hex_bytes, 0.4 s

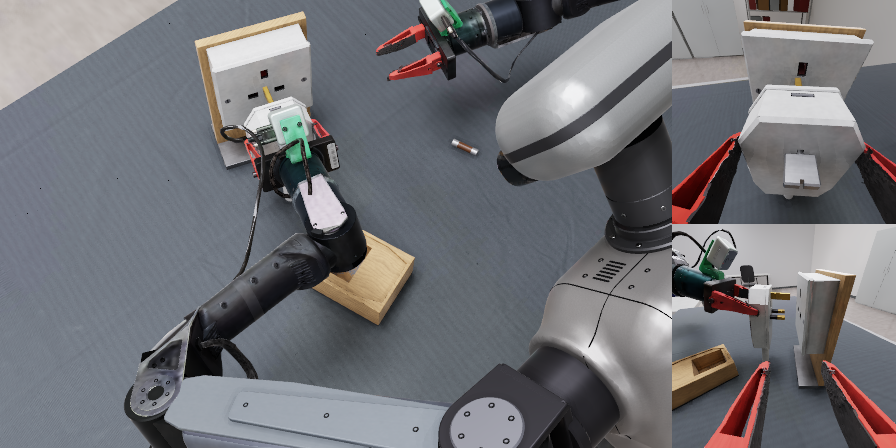R 77 950 800, -93 14 -33, -33 1 94, 41. L -75 951 673, -32 33 89, 94 -4 35, 87. Camera 1132, 0 87 49, 100 0 0

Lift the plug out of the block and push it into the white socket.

8008008008008008009457C37F8812806810803881
